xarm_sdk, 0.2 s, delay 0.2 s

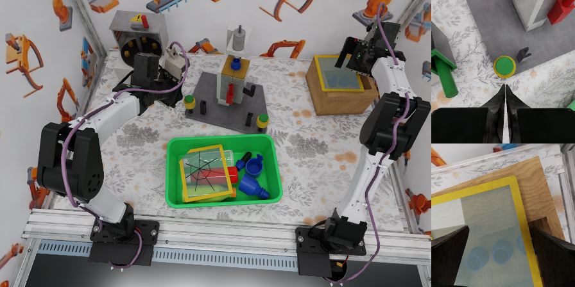R 600 -427 137, 75 -8 -65, -21 -97 -13, 86. L 419 173 150, 65 -48 -59, -59 -81 1, 0. Camera -131 35 850, 47 1 -88, 5 -100 1
right.set_servo_cartesian([600.1, -426.9, 137.0, -169.2, -48.2, -20.3])
right.set_gripper_position(776)
left.set_servo_cartesian([418.9, 172.9, 150.1, 179.1, -53.8, -35.5])
left.set_gripper_position(0)

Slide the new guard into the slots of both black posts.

right.set_servo_cartesian([593.6, -408.6, 142.9, -167.7, -46.8, -19.9])
right.set_gripper_position(780)
left.set_servo_cartesian([419.0, 172.9, 150.2, 179.1, -53.9, -35.6])
